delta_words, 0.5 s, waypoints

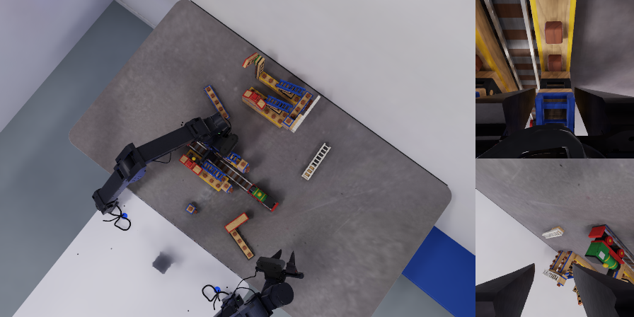R 156 1343 -150, 40 57 72, -86 51 7, 44. L -64 1476 215, 39 87 -31, 62 1 79, 45. Camera 1526, -1 99 13, 100 1 0

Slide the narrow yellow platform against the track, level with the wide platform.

R near 1 ccw 1 tipleft 1 open 1 L left 2 up 20 away 8 tipaway 1 tipright 2
